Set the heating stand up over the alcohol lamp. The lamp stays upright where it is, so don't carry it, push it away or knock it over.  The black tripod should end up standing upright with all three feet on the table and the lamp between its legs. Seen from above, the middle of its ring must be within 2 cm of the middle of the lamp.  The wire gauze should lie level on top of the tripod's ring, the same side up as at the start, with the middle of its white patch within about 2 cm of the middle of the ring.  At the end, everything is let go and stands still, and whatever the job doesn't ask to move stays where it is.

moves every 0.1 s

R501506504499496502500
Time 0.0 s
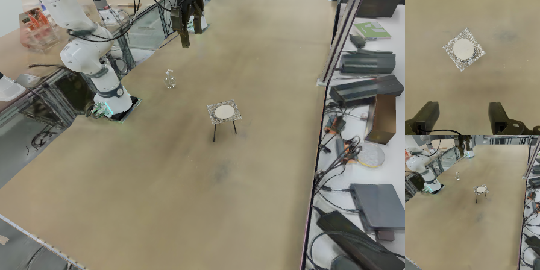C549 R482579417500600502458501409064e374518467

R501512508497492503500
R503529520493480508500
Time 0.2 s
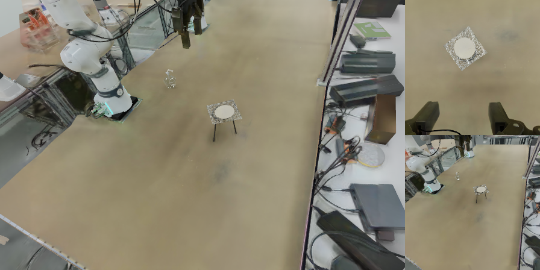C549 R482580418498600501462500408064e375518467

R504543529488469513500
R506554535485462515500
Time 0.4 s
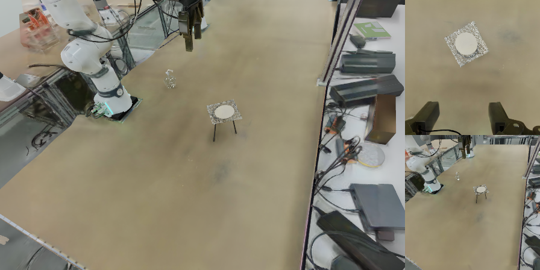C549 R482586423492600495476494403064e376518468

R507560538484459516500
R507561535484458516500
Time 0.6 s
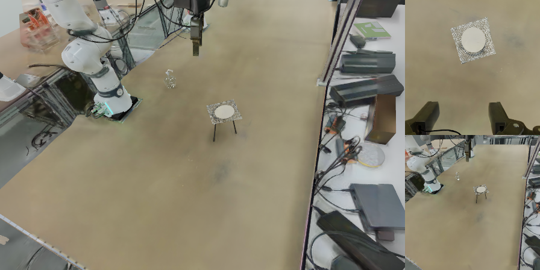C549 R484596430485598486497485401064e378518469

R505559532484457516500
R506558529484457516500
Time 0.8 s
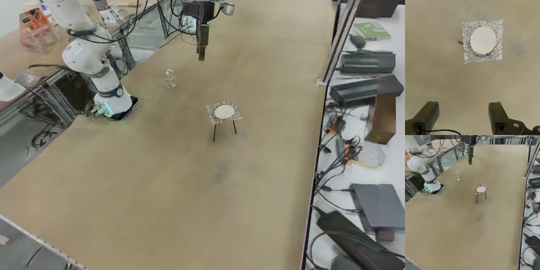C549 R485605435481595475520478404064e380519470

R506558528484457517500
R507559527484457517500
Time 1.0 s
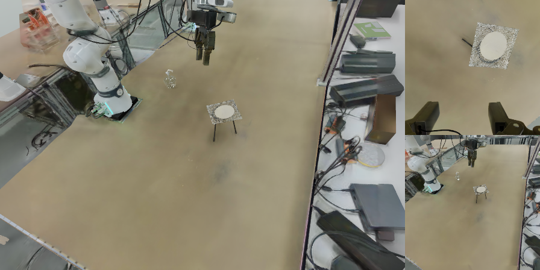C549 R485614440480591463542474413064e383519471

R508560526484457517500
R510561524485457517500
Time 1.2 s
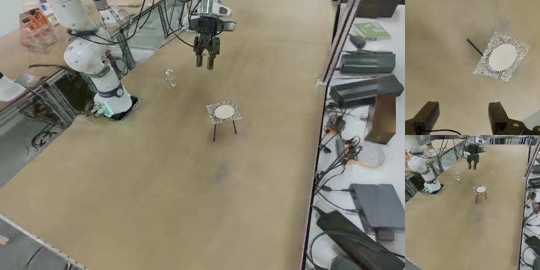C549 R487624445482586452562472426064e387520473

R511561522485457517500
R512562518485457517500
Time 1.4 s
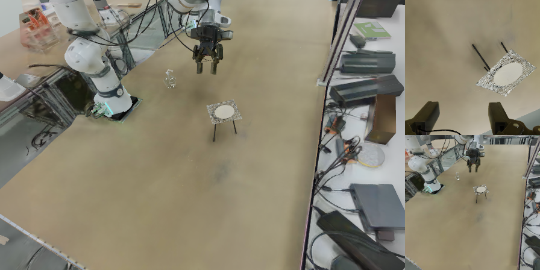C549 R488633448486580442578473444064e392522474

R513564516485457517500
R513565509485457517500
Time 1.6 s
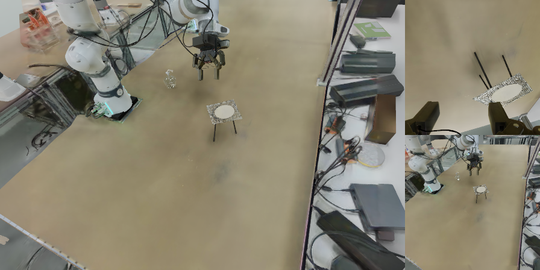C549 R489643451493574433590476464064e397524474

R514567503485457517500
R514560493487460516500
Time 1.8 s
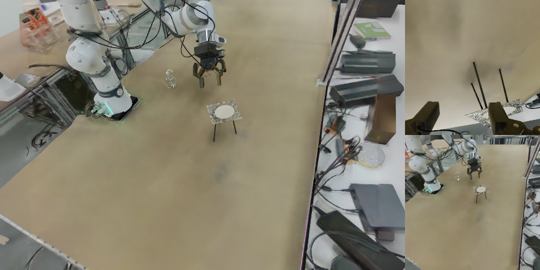C549 R491654451502569427597482486064e402527475

R513553485488464515500
R511536482491473512500
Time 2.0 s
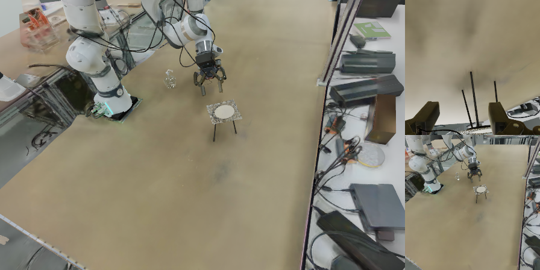C549 R493662449510565424599489504064e407530474

R509522482493480509500
R507507489496487505500
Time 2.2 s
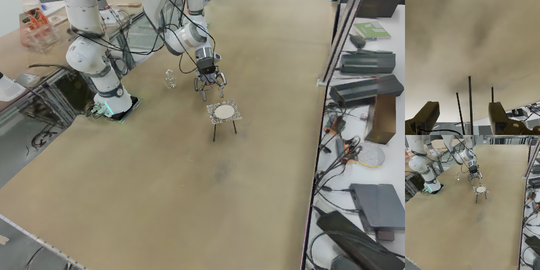C549 R494667446513563423599494513064e410532474

R506499496497492502500
R504495499499495501500
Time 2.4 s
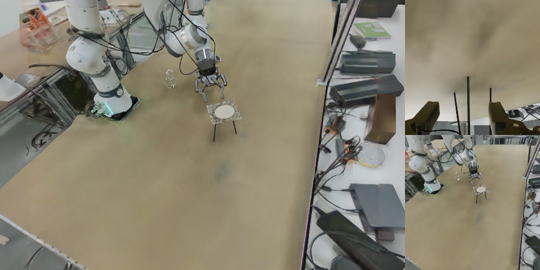C549 R494667445514562423599496515064e411532474

R503495500499496500500
R502495500499496500500
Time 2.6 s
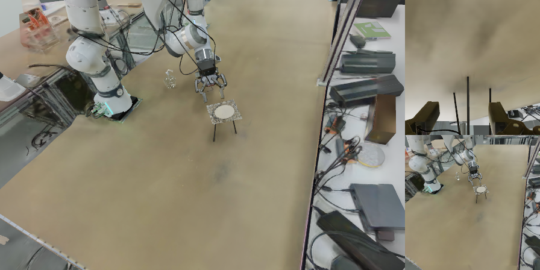C549 R494667445515562423599496516064e411532474

R502495500499496500500
R501495500
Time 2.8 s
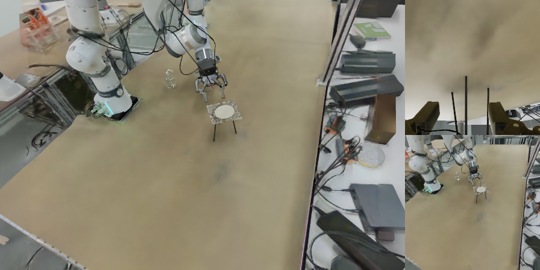C549 R495667446516562423598496517064e411532474

R499496500
R498496500
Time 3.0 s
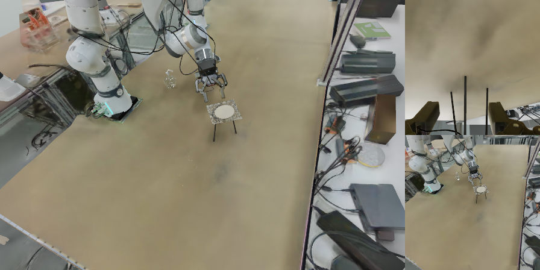C549 R495667446517562423598496518064e410532474

R498496500
R499497499
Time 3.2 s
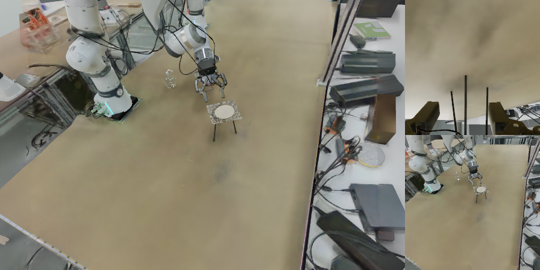C549 R495666446517562423598496519064e410532474

R499498500
hold
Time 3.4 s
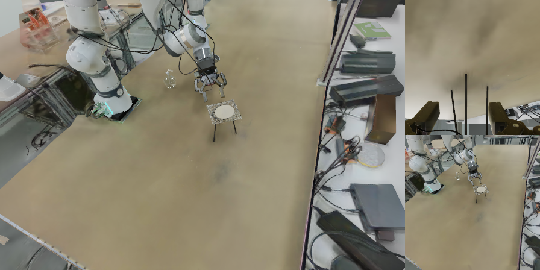C549 R495666446517562423598496519064e409531474

hold
hold
hold
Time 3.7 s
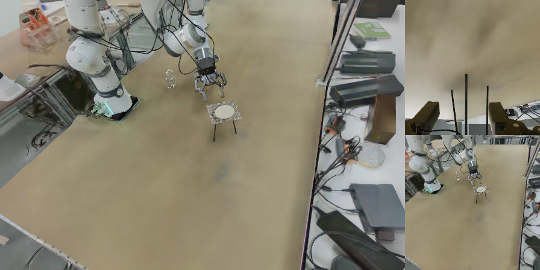C549 R494666446517562423598496519064e409531474

R503513486500500500489
R505525471500500500489
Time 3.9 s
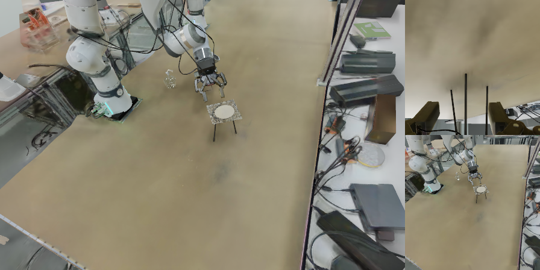C549 R495666444518561423598496520059e409531473

R507538456500500500477
R508550446501501500487
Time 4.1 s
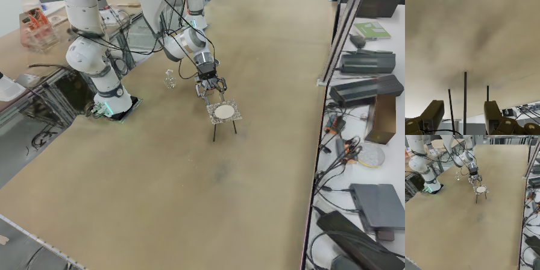C549 R495669438519561423598497522048e411533472

R508549454501502500476
R510542465501502499487
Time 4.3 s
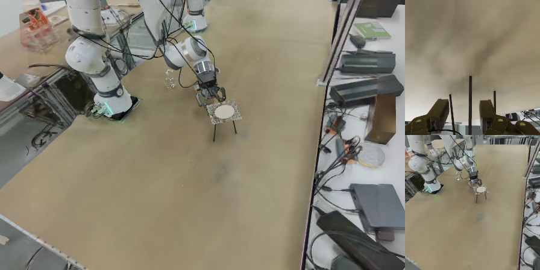C549 R495676430519561423598498522036e415535469

R512528483501502499489
R512517495501502498500
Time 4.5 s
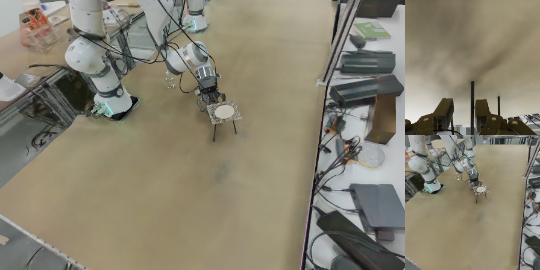C549 R495679427518561423598498522029e417537468

R511510500501502498500
R510507501501502498500
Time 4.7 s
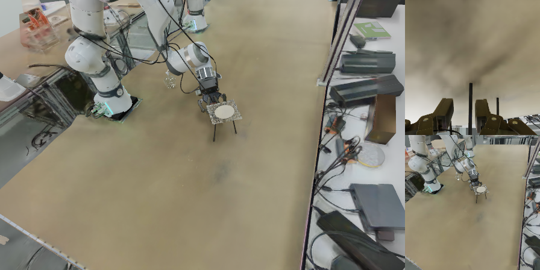C549 R496679427518562423598498522029e418538468

R508507501501502498500
R507508501
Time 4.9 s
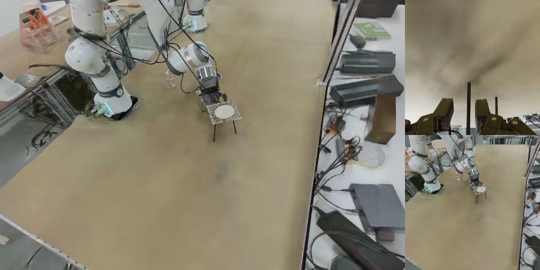C549 R497679427519562423598497521029e418538468

R505508501
R503508500
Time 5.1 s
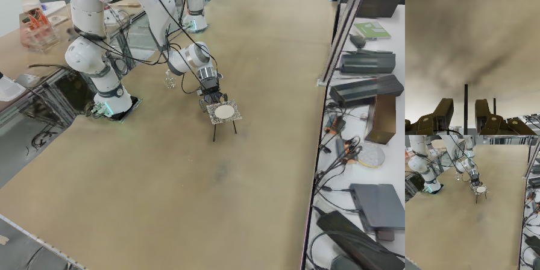C549 R497680427519562424598496521029e419539467

R502505499
R500502497
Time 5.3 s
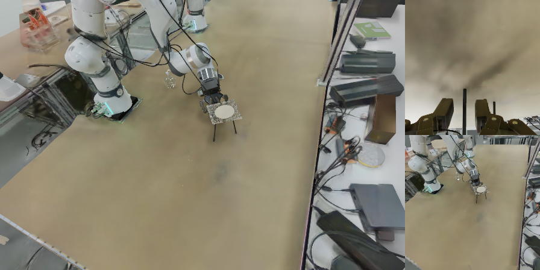C549 R498682428518562424598496520029e420540467

R500499497
R499497498
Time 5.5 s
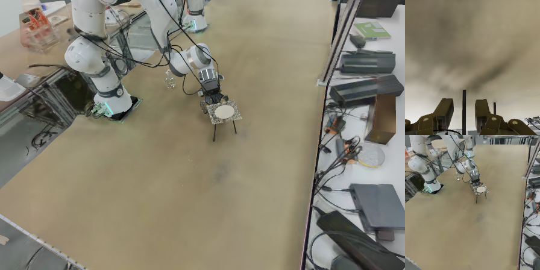C549 R498682427518562424598496520029e420540467

R499496500
R499497501
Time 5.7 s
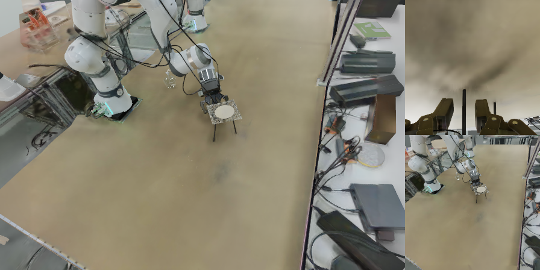C549 R498682427518562424598496520029e420540466

R499497500
R498497500
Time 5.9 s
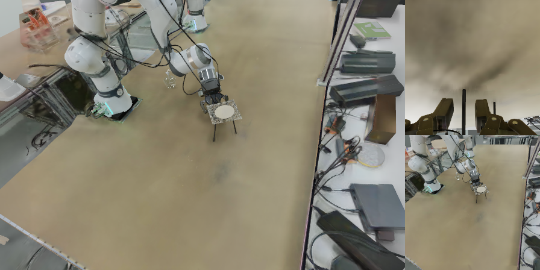C549 R498682427518562424598496520029e420540467

R498497499
R498498500
R499498500
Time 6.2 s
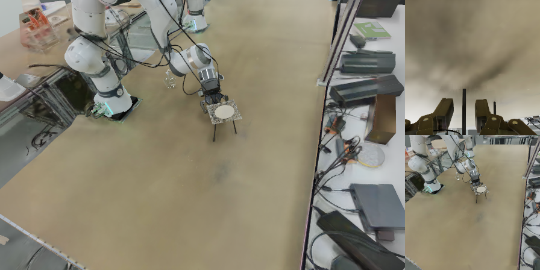C549 R498682427518562424598496520029e420540467

R499498500500500500471
R499498500500500500471
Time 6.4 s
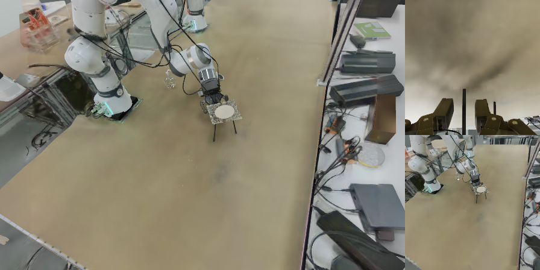C549 R498682427518562424598496520024e420540467

R499498500500500500472
R499498500500500500483
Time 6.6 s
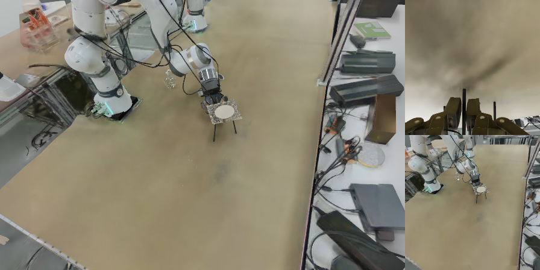C549 R498682427518562424598496520006e420540467

R499498500500500500494
R499498500
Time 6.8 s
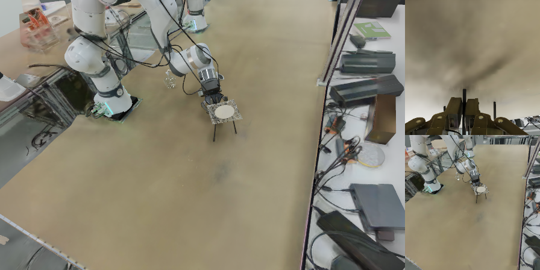C549 R498682427518562424598496520005e420540467

R499498500
R499498500
R498498500
R498499500
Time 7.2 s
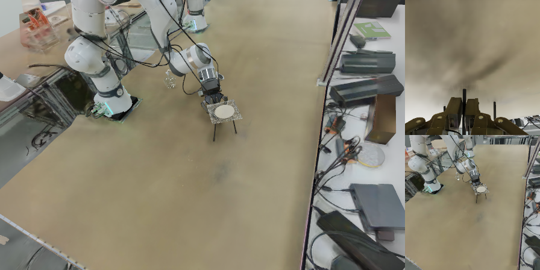C549 R498681427518562424598496520005e420540467

hold
hold
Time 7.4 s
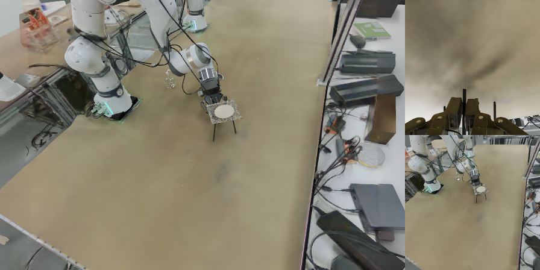C549 R498681427518562424598496520005e419540467

R499498504
R499496508
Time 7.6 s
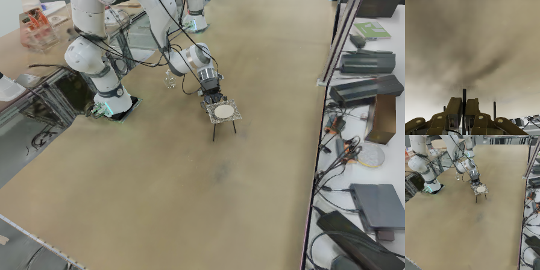C549 R498681427518562424598496520005e419540467

R496489520500501500496
R493482531
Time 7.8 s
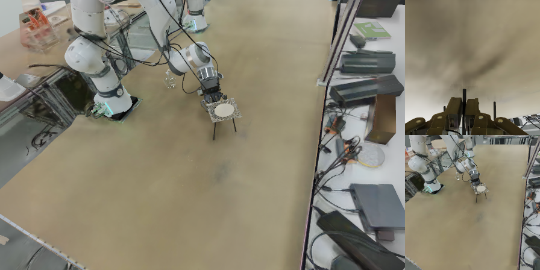C549 R498680429519562424598496520005e418539468

R486472547500504500496
R480464558500506501496
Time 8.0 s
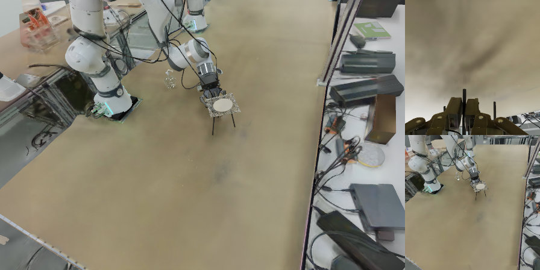C549 R497677436518562424598495519005e416537470

R474459564500506501496
R470458565500506502496
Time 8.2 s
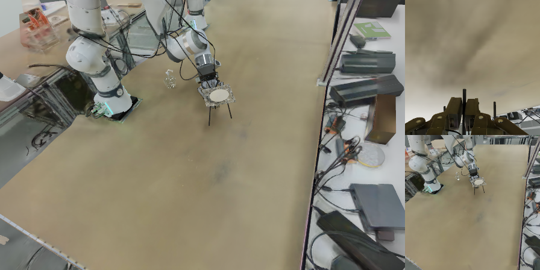C549 R494671446516562423599494516005e412534474

R466460563500506502496
R463462560500506502496
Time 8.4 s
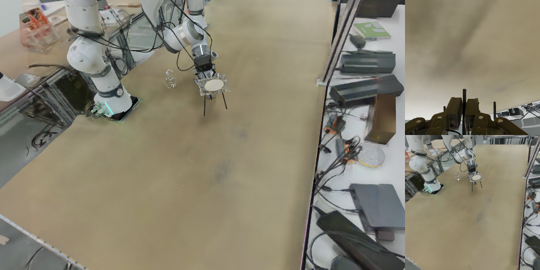C549 R489665455514561422599494514005e408530477

R460466559500506502496
R458469558500506502496
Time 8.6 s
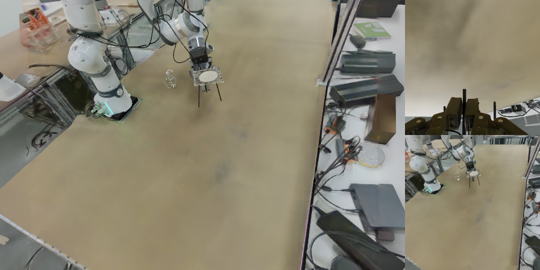C549 R484659464512561422599494511005e403528480

R455472558501506502496
R453475559501506502496
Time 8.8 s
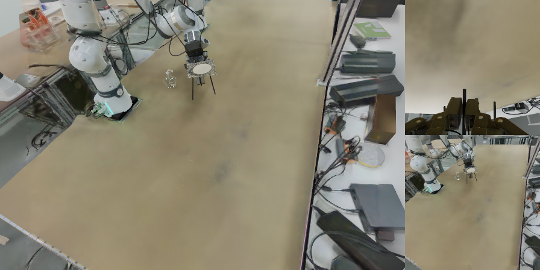C549 R477655473510561421599495509005e399526483

R451478559501507501496
R450480559501507501496
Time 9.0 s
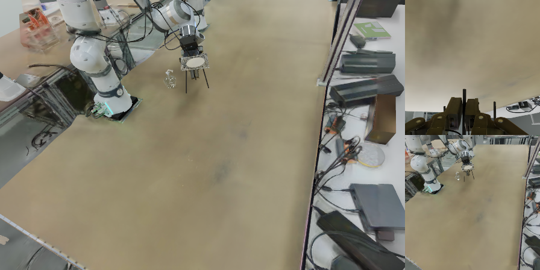C549 R470652481508561421600496507005e396525485

R449484560501507501496
R449487560502507501496
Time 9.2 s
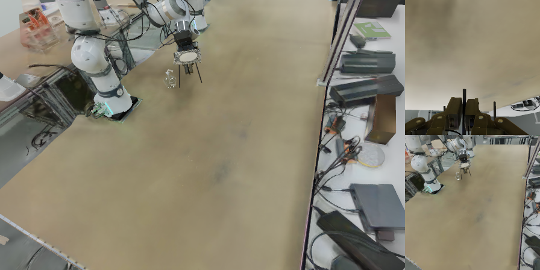C549 R462649490506560421600496504005e393524487

R449490561502507500496
R450491562502507501496
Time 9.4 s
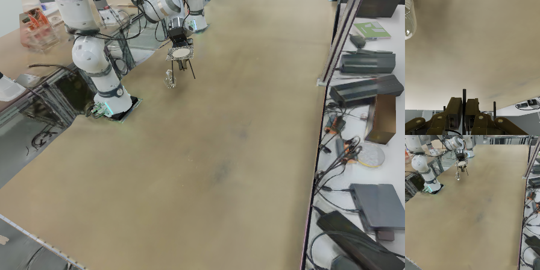C549 R455648497505560420600495502005e391523489

R450493564502507501496
R450495566502508501496
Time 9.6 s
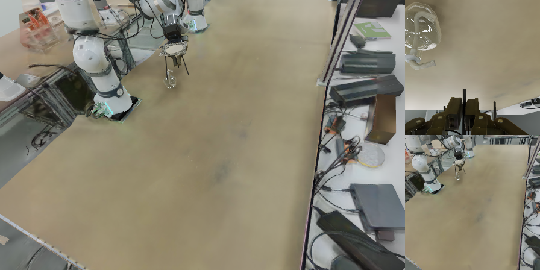C549 R447646505504560420600494500005e389523491

R454498563502508502496
R457501560502508503496
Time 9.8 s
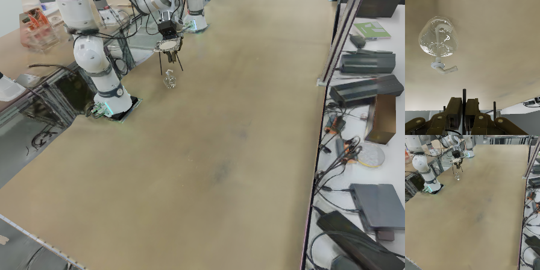C549 R440645513503561421600492498005e388523493

R467505548502507504496
R476507539501506504496
